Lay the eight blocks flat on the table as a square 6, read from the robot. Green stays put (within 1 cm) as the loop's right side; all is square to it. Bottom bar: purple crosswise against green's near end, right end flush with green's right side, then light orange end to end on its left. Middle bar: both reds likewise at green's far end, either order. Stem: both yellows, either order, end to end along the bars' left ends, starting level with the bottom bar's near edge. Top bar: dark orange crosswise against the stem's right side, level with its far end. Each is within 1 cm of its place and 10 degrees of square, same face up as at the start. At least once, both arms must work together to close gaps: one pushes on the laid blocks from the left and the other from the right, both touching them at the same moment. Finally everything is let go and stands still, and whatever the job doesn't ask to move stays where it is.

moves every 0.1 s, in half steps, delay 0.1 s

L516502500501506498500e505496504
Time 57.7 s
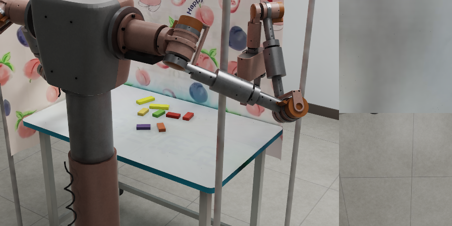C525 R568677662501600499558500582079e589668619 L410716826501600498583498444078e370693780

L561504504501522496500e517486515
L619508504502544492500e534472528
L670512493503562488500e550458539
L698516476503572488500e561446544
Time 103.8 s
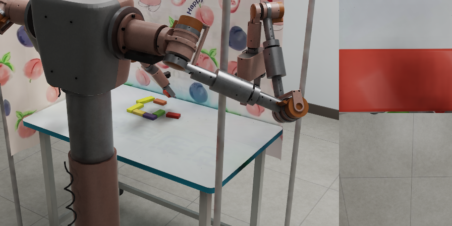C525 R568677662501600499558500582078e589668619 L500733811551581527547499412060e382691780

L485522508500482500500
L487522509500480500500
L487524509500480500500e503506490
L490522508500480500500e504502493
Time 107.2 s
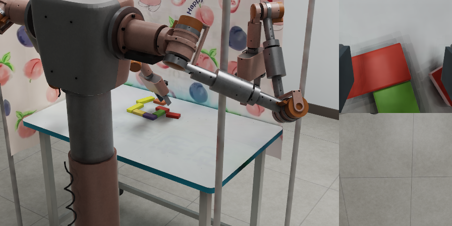C525 R568677662501600499558500582078e589668619 L496742808541587527556499417046e384690779

L515480477496532507500e512484516
L513480477496532507500e516484511
L514482473496532507500
L512484480496532507500
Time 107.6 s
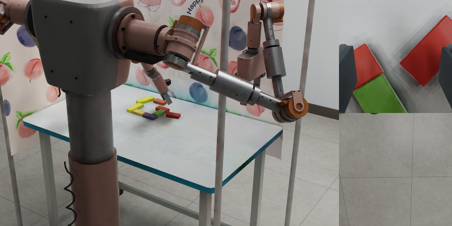C525 R568677662501600499558500582078e589668619 L499738802542589514533500406045e386686783

L508486486498532508500
L504492493499518504500
hold
hold
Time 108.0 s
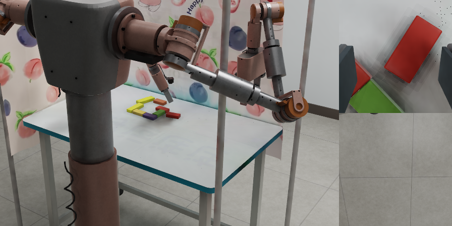C525 R568677662501600499558500582078e589668619 L500736800541591508519500402045e389682787

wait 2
L505510495499512504500
L510520492498526508500
L513522491500530508500
L515520492500528508500
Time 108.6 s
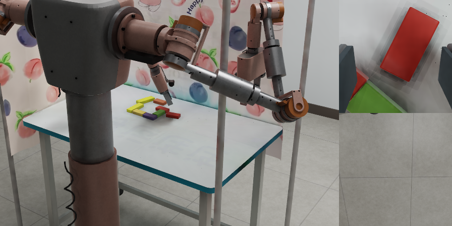C525 R568677662501600499558500582078e589668619 L501740799538593501504500400045e392680788

L513522491500528508500
L510524492500530506500e534484491
L510524494500530506500e534484489
L510524494500528508500
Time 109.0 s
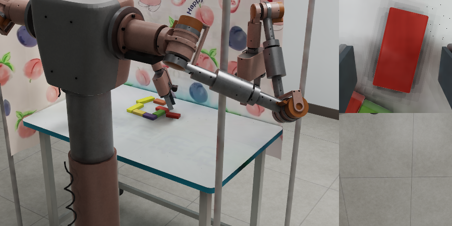C525 R568677662501600499558500582078e589668619 L503745797532595494480500402045e398675788

L507524496500528508500
L505524495502528507500
L502526499501516504500
L502524499
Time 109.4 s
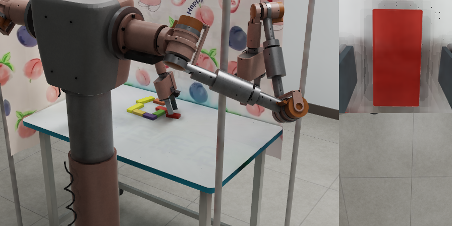C525 R568677662501600499558500582078e589668619 L504750797526596489463500407045e404671786

L500520500
L500516500
L500512500
L500508500
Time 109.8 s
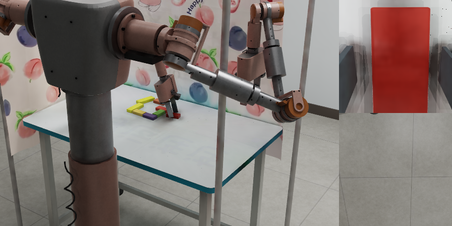C525 R568677662501600499558500582078e589668619 L504753797526596489463500407045e406671785

L500504500500500500478
L500502500500500500478
L500500500500500500492
L500500500500500500494
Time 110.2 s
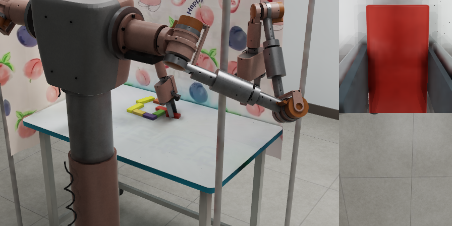C525 R568677662501600499558500582078e589668619 L504754797526596489463500407029e406671785

L500500500500500500494
L500500500500500500494
L500488500500500500504
L500478500
L502468501
L500462500
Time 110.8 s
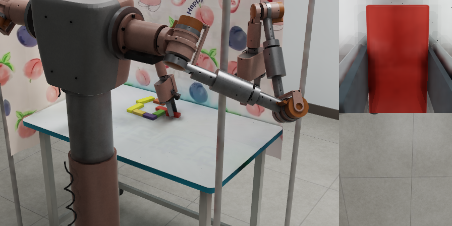C525 R568677662501600499558500582078e589668619 L504750796526596489463499407029e405670787

L487462515500506500500
L475466530500514500500
L461460551500516500500
L452452561500514500500e462488539
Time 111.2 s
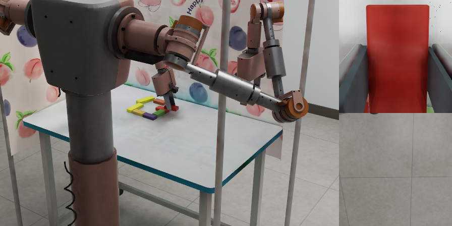C525 R568677662501600499558500582078e589668619 L499743801524596487455499411029e401669791

L449448565501514498500e460486541
L449448565501514498500
L456458554500514500500
L465466542500516500500
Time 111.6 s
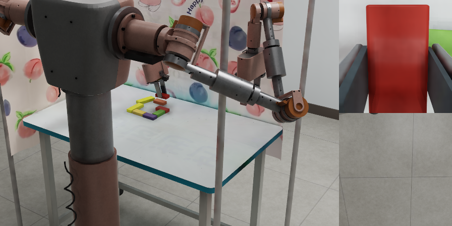C525 R568677662501600499558500582078e589668619 L489734814523596485445500417029e395665798

L483482522500508500500
L496494507
hold
hold
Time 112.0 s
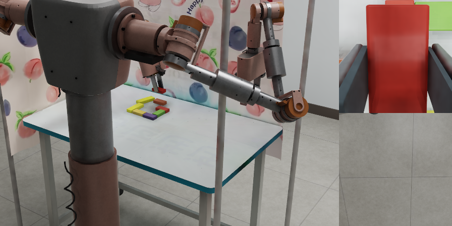C525 R568677662501600499558500582078e589668619 L487731817523596484442500419029e393663801

hold
L494508507
L489514511
L486518513
L484520512
